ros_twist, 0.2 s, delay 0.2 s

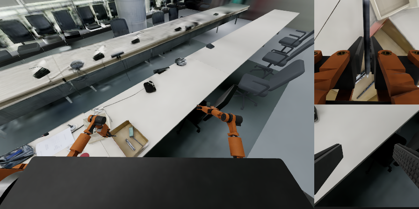R 625 -395 297, 76 1 -65, -2 -100 -3, 73. L 418 435 114, 4 0 -100, 100 -4 4, 9. Base. Camera 58 0 1043, 61 0 -79, 1 -100 0

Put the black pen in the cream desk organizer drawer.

right_twist: {linear: {x: 0.000, y: 0.000, z: 0.000}, angular: {x: 0.00, y: 0.00, z: 0.00}}
right_gripper: {position: 0.073}
left_twist: {linear: {x: 0.028, y: 0.136, z: 0.003}, angular: {x: 0.00, y: -0.03, z: 0.46}}
left_gripper: {position: 0.000}
cmd_vel: {linear: {x: 0.000, y: 0.000}, angular: {z: 0.00}}
